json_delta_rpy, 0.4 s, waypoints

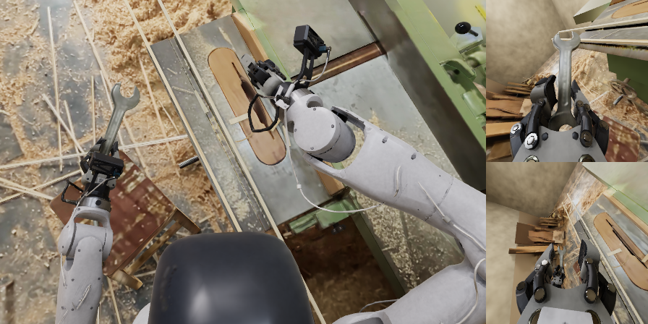R 560 -67 301, 79 46 -40, 0 -65 -76, 48. L 459 280 73, 99 -8 -14, -14 -85 -50, 25. Camera 157 3 1002, 27 -6 -96, -2 -100 6

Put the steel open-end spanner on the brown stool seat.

{"right": {"position": {"x": 0.0, "y": 0.1, "z": 0.2}}, "left": {"position": {"x": -70.6, "y": 29.2, "z": -146.9}, "rotation": {"roll": -10.7, "pitch": 14.5, "yaw": 3.3}, "grip": 0.00}}
